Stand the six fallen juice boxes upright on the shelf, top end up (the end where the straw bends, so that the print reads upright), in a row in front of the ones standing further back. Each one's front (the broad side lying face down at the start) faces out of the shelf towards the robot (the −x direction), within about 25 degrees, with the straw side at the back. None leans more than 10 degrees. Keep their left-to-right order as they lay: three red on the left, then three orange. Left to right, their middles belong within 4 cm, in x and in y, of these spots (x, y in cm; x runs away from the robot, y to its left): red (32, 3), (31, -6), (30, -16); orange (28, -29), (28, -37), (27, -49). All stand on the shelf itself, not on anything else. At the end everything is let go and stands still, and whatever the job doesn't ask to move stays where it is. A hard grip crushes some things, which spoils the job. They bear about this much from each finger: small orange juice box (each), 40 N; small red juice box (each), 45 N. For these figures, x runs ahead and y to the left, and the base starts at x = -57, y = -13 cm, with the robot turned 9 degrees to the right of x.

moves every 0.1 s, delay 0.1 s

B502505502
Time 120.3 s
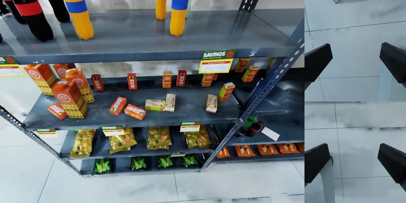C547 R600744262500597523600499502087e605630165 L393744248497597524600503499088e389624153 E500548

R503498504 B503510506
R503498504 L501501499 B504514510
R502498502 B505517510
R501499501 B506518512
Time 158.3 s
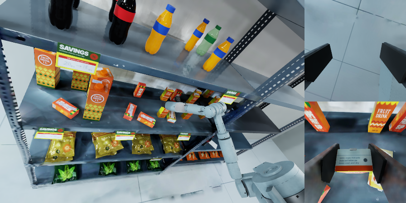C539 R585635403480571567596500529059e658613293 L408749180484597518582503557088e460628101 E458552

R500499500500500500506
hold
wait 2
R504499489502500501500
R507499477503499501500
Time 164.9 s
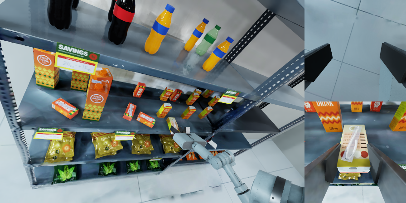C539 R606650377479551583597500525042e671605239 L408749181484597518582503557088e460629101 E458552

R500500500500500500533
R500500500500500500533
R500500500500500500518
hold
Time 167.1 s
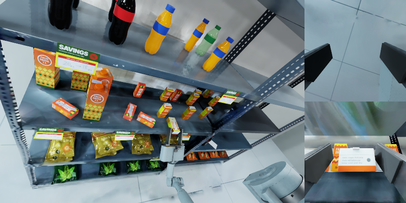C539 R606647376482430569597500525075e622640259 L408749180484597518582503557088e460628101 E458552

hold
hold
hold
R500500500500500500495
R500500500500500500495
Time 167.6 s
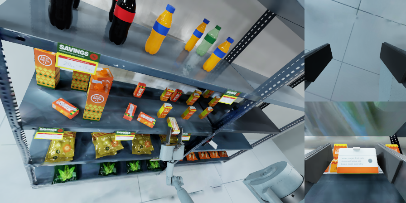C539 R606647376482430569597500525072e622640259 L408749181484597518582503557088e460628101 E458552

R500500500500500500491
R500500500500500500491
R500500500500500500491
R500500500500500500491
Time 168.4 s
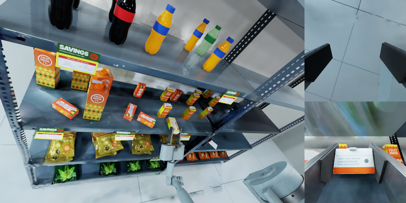C539 R606647376482430569597500525049e622640259 L408749181484597518582503557088e460628101 E458552

R500500500500500500491
R500500500500500500495
R500499500501500500495
R500492503496500499495
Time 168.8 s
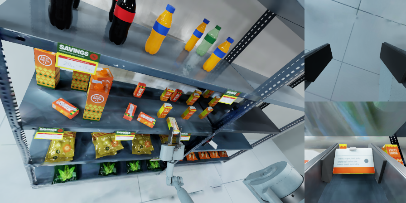C539 R606647375482430569597500525048e624639256 L408749181484597518582503557088e460628101 E458552

R500484505491500498505
R500476506484499496500
R500472511479499494500
R500475511477498493500
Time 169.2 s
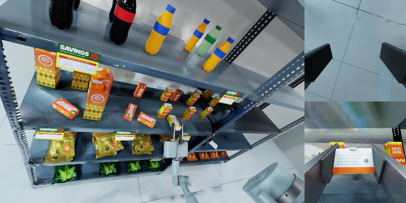C539 R607638381478454586597501525048e636632240 L408749181484597518582503557088e460628101 E458552

R500478513475498492500
R501485516474499492500
R500484518475499492500
R497484520475498492500
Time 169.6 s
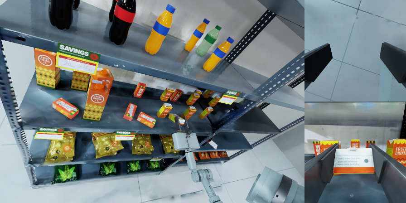C539 R607633389474496597597501526048e657618236 L408749181484597518582503557088e460629101 E458552

R498489522474498492500
R496490522475498492500
R495490525475498491500
R494491526475498491500
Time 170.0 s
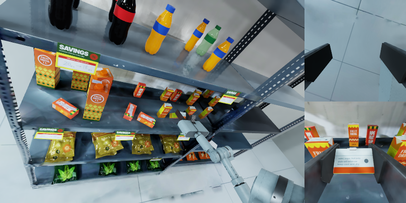C539 R607631398475539589596501527048e675600257 L408749181484597518582503557088e460629101 E458552

R492490527476498491500
R493497524480498492500
R493500522483498494500
R496506515487499496500
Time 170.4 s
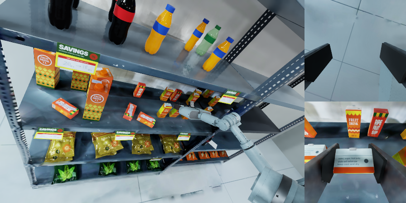C539 R604632406478565572596501529048e682584283 L408749181484597518582503557088e460628101 E458552

R498505512493500497500
R499507507496500498500
R499504507498500499500
R500503503
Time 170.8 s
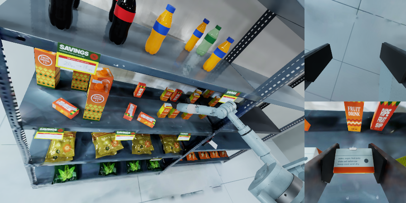C539 R603635409480572567596500529048e682578294 L408749181484597518582503557088e460628101 E458552

hold
hold
R500499502
R500499502
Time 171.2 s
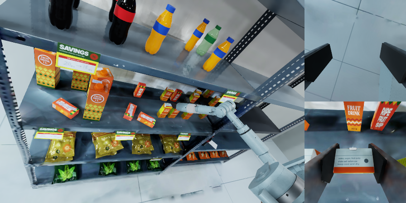C539 R603635409480572567596500529048e681578295 L408749180484597518582503557088e460628101 E458552

hold
hold
R500500500500500501517
R500500500500500501517
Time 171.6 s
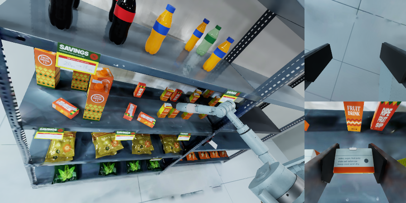C539 R603635410479571567596501529059e681578295 L408749180484597518582503557088e460628101 E458552

R501500500500500500506
hold
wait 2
R504499487501500500500
R509498474502500500500
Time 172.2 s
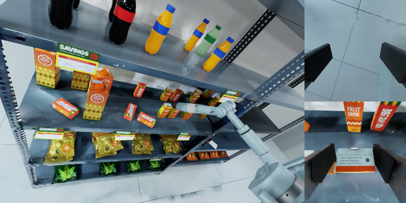C539 R603634408479570568596501529065e683579289 L408749180484597518582503557088e460628101 E458552

R511501457505497501500
R511502445508495503500
R505506450510492505500
R495505461513487506500
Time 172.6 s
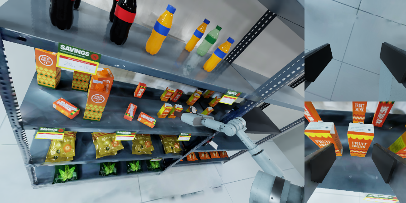C539 R606633389470560574593500538065e688575270 L408749181484597518582503556088e460629101 E458552

R484506470512482507500
R479510475509479506500
R474511482505476502500e497367605
R468517481500472500500e476402604
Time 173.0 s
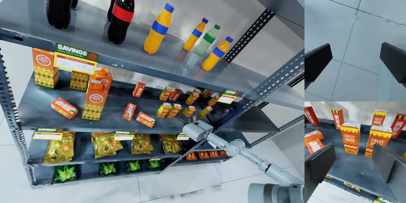C539 R597632381441542569576499565065e689550277 L408749181484597518582503557088e460629101 E458552

R459523477497467497500e470447581
R459516483496468496500e475482555
R469515490496473495500
R475513495499476495500
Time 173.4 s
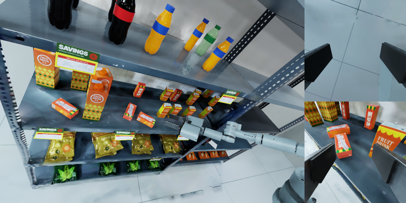C539 R582636376421547539544500590065e682534300 L408749180484597518582503557088e460629101 E458552

R482511497499483497500
R487509498500488498500
R494505499500494499500
hold
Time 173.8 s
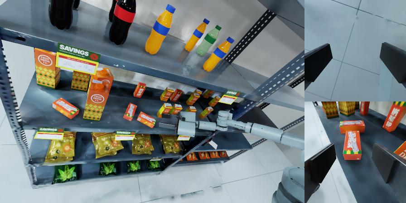C539 R576640375416550523526499597065e678537308 L408749181484597518582503557088e460629101 E458552

hold
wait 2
R489509501500501500500
R479518502500502500500
R478520502
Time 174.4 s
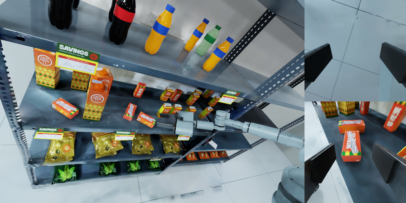C539 R572643376417550524527499596065e677540311 L408749181484597518582503557088e460628101 E458552

R479519502
R485514502499499500500
R490509501
R495505501
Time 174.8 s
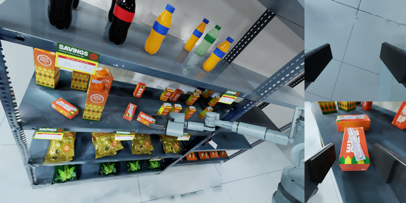C539 R566650377417550523527500596065e673545317 L408749181484597518582503557088e460628101 E458552

hold
hold
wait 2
R500500500500499499495
R500500500500499499495
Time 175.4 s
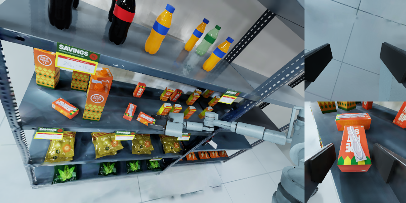C539 R566651377417551522526500597062e673545317 L408749181484597518582503557088e460628101 E458552

R500500500500500500491
R500500500500500500491
R500500500500500500491
R500500500500500500491
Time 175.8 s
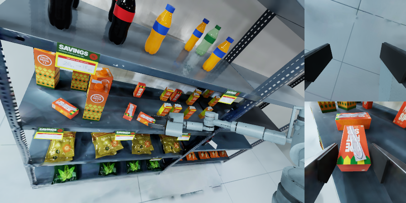C539 R565650377417550523526500596050e673545317 L408749181484597518582503557088e460628101 E458552

R500500500500500500491
R500500500500500500491
R500500500500500500491
R500500500500500500491
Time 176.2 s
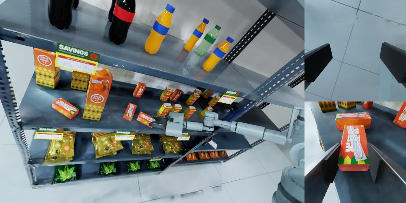C539 R565650377417550523526500597041e673545317 L408749181484597518582503557088e460628101 E458552

R500500500500500500491
R500500500500500500495
R500500500500500500495
R505490500500503502495
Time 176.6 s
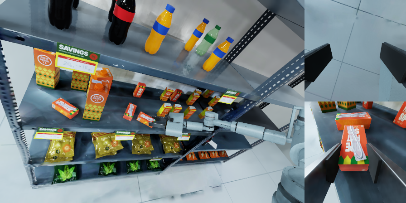C539 R565650377417550523526500597040e674544316 L408749181484597518582503557088e460628101 E458552

R510480500501506503505
R521475496500513500500
R529472491499519498500
R533476489499522497500
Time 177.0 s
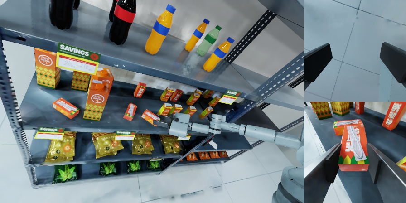C539 R573641375422550538544500590040e679538306 L408749181484597518582503557088e460628101 E458552

R533480488498524496500
R528489493497524498500
R523492498499524500500
R521499503501528502500e520602414
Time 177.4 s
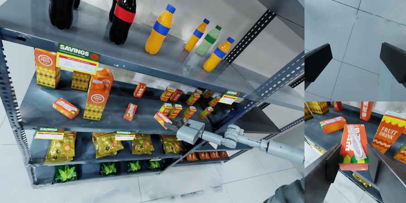C539 R588638371443557560572499570040e687546282 L408749181484597518582503557088e460628101 E458552

R518502505503531504500e500626414
R515508506504530505500e478624428
R511512506504525504500
R508510505502517503500
